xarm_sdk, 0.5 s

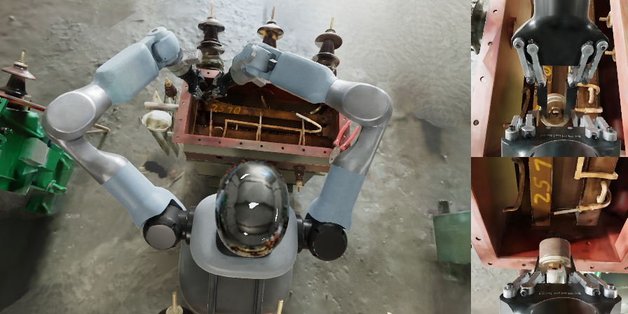R 509 170 735, 1 64 -77, -100 1 0, 24. L 509 170 722, 0 -37 -93, -100 1 0, 48. Camera -42 33 1701, 30 1 -95, 7 -100 2
right.set_servo_cartesian([509.0, 170.0, 735.3, 179.9, 39.6, -90.7])
right.set_gripper_position(196)
left.set_servo_cartesian([509.0, 170.4, 721.7, -179.9, -21.8, -90.6])
left.set_gripper_position(397)

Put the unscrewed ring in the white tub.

right.set_servo_cartesian([508.6, 166.3, 739.8, 179.9, 39.6, -90.8])
right.set_gripper_position(321)
left.set_servo_cartesian([508.9, 170.4, 721.4, -179.9, -21.8, -90.6])
left.set_gripper_position(49)
